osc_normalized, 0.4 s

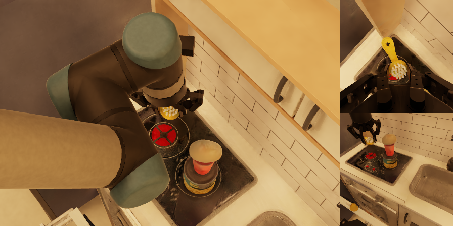R 428 89 77, 20 12 -97, 70 -72 5, 37. Camera 156 -264 814, 31 40 -86, 79 -61 0

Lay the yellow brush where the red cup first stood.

[0.021, -0.001, 0.007, 0.049, -0.002, -0.160, 1.00]
